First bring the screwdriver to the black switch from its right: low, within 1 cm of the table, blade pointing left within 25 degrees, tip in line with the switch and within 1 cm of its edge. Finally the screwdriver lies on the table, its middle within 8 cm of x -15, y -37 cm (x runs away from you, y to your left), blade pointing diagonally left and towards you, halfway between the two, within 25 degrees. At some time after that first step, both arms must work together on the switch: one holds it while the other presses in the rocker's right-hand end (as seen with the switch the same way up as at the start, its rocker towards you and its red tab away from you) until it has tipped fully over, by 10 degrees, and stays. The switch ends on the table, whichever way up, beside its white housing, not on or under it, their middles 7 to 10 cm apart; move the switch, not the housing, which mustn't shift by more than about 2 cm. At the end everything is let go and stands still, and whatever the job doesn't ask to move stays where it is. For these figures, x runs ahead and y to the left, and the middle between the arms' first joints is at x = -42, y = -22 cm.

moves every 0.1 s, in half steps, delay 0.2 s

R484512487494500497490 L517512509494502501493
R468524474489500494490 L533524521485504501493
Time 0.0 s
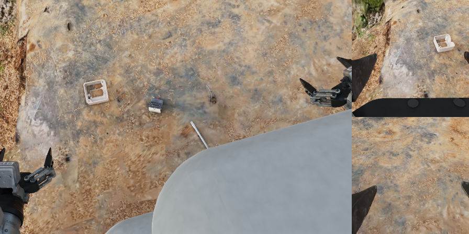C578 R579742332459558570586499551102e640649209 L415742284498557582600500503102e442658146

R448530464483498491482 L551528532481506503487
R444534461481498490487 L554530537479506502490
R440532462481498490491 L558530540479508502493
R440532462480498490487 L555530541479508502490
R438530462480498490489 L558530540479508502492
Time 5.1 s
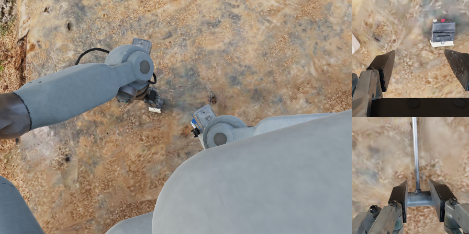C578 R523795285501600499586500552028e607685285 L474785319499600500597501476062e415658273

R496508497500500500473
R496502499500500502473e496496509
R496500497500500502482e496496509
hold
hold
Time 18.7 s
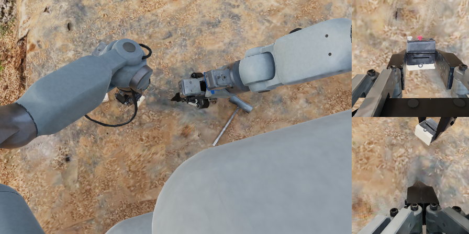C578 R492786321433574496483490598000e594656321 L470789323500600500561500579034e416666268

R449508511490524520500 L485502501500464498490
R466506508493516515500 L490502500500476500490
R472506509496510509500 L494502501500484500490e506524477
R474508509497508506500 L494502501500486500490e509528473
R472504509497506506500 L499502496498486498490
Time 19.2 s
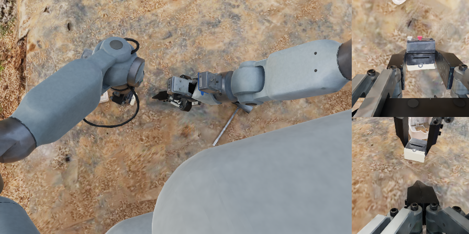C578 R480787323422562505504497600000e592667314 L465789324499600500536500593034e416672260

R478504506497506506500 L498502498498490498490
R482504507499504504500 L498500500498492500490
R483504503499504504500 L494502499500492500490
R482502507 L496502497500492500490e507516483
R483502505497504504500 L498502498500492500490e508518481
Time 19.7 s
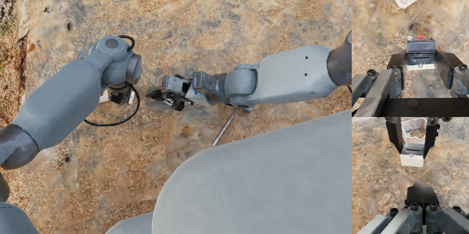C578 R475788324420559507508499600000e589671312 L464789324500600500529500596034e417675257

R485502505 L503502496498492498490
R491502502 L504502499
hold
L503502496
hold
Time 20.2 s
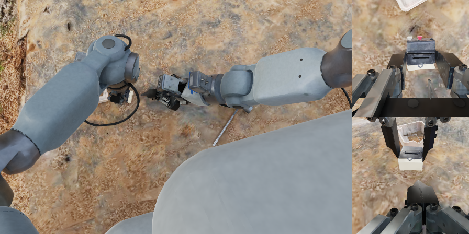C578 R473789325419558508510500599000e587672311 L463790324501600500525500597034e418677255

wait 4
R494498499
R490498500
R483498503
R483500505
R485500505
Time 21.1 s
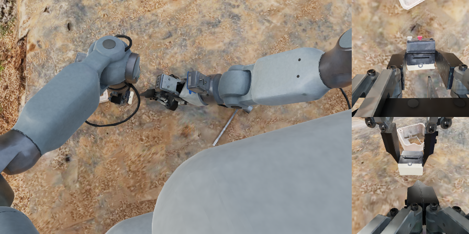C578 R471789325419558508510501600000e586673311 L464790324501600499524500597034e418677255

R489500506
R489500506
R489500506
R487500504
R491498502
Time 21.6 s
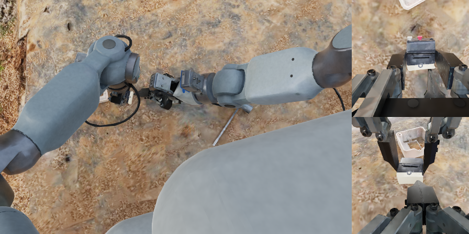C578 R467789326419558508510501599000e584673311 L463790324501600499524501597034e418677255

R493498503
R496498501 L504498501
R496498501
R496498501
R496496501
R496498501
R498498502
R506496499
R515496497
R536490491502500500514 L502508500
R551484487502500500511 L498516502
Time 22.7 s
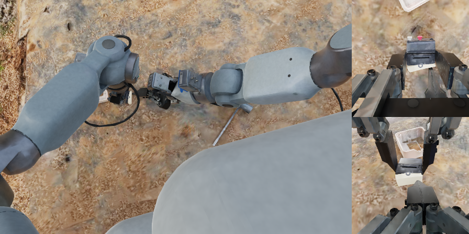C578 R467789326419558508510500599000e584673311 L463790324501600499524500597034e418677255

R558478485500500500524 L490526500
R547472487498500500517 L488526498
R535472486500500500511 L488524498e514514492
R520484492 L488516498e510512492
R518488491498498500515 L491512496
